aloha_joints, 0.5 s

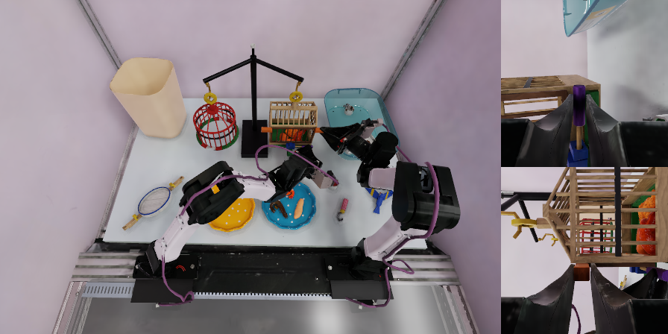R joints -9 98 36 62 -47 89, 404 -216 205, 78 62 2, 2 0 -100, 14. L joints -59 132 80 38 -15 78, 385 -177 119, 71 -67 -21, -25 4 -97, 11. Camera -123 9 849, 51 3 -86, 1 -100 -3
[-1.024, 2.312, 1.402, 0.667, -0.261, 1.361, 0.13, -0.157, 1.717, 0.633, 1.079, -0.824, 1.546, 0.16]

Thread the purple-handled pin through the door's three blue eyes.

[-1.008, 2.279, 1.340, 0.716, -0.230, 1.376, 0.00, -0.163, 1.716, 0.628, 1.089, -0.820, 1.551, 0.00]
